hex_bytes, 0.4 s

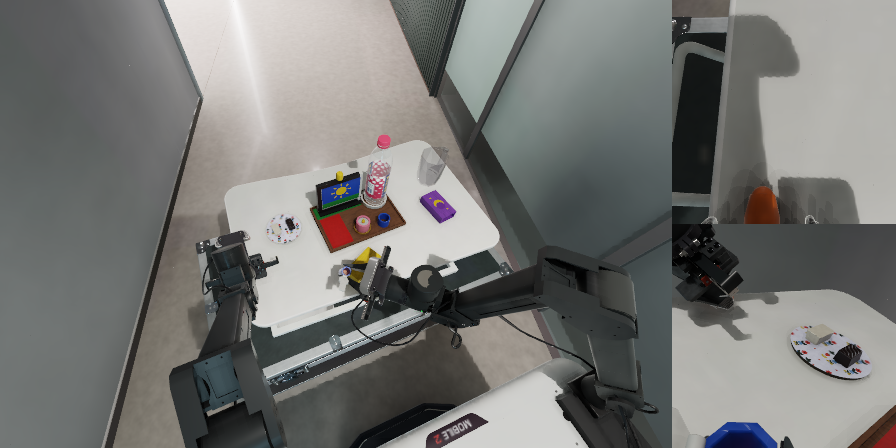R 22 632 295, -91 11 39, 35 -29 89, 22. L -239 697 347, -27 71 66, 93 1 37, 31. Camera 709, 0 83 56, 100 0 0

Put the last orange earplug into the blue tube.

8047FC7FF89E8107CAFFF7F78008047FF7F5801FFF
